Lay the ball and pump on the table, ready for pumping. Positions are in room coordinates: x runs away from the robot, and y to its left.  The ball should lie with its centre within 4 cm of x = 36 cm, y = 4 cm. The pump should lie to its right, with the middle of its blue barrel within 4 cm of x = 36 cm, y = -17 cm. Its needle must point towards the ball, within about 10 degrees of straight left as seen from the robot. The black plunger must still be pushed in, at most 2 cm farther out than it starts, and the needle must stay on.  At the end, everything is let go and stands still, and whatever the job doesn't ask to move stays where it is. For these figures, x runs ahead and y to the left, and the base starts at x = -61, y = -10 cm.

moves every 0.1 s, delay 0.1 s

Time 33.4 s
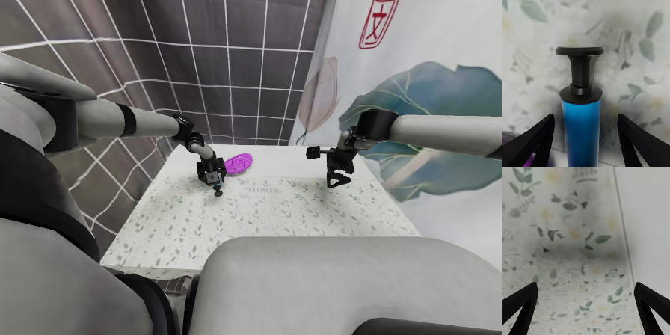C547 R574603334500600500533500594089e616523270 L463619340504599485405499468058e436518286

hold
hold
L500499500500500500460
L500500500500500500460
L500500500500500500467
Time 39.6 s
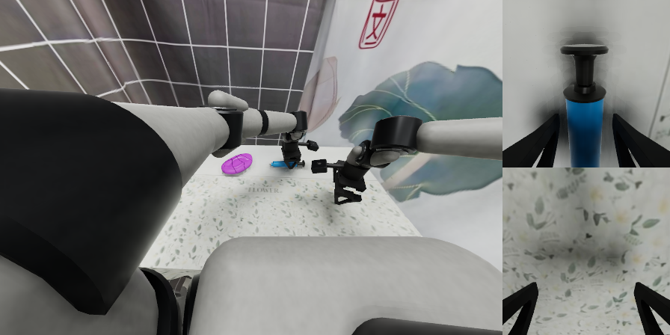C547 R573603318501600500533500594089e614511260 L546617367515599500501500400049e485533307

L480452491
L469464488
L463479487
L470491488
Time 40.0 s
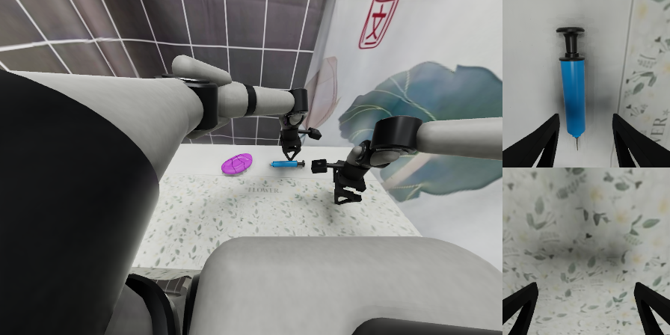C547 R573603318501600500533500594089e614511260 L540601362516599500499500400049e476522306

L477494493
L489495497
L496497499
hold
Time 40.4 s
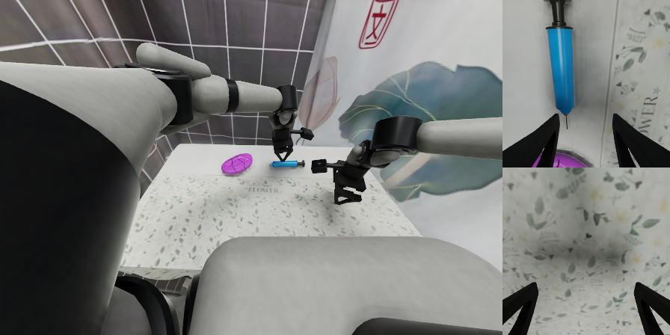C547 R573603318501600500533500594089e614511260 L532599359515599500500500400049e468519304

hold
hold
hold
hold
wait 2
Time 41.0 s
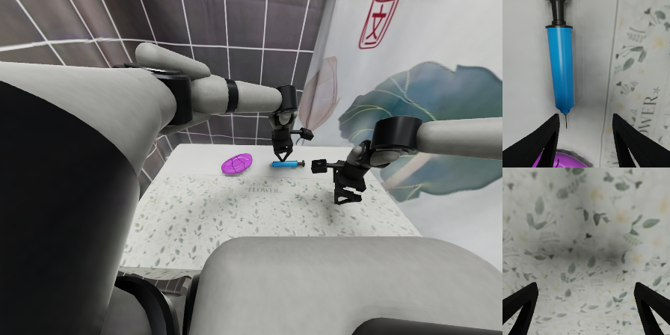C547 R573603318501600500533500594089e614511260 L532599359515599500501500400049e467519304

hold
hold
hold
hold
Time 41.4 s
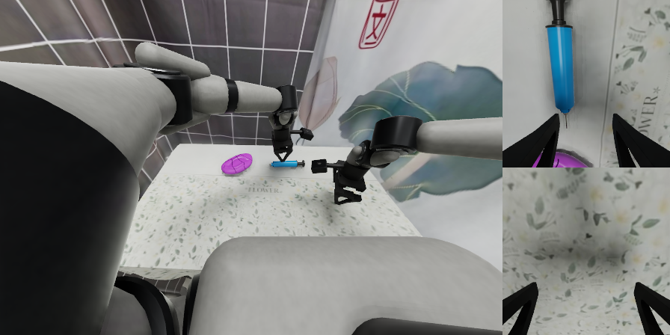C547 R573603318501600500533500594089e614511260 L532599359515599500501500400049e467519304

hold
hold
hold
hold
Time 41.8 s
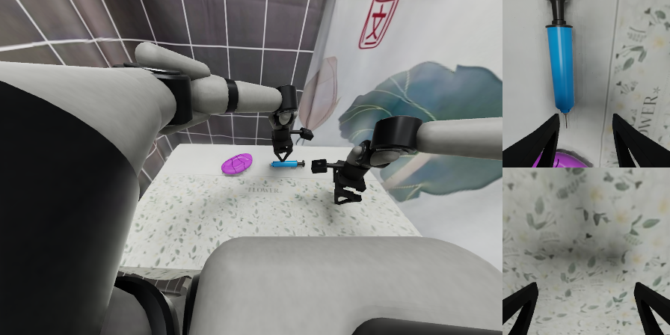C547 R573603318501600500533500594089e614511260 L532599359515599500501500400049e467519304

done
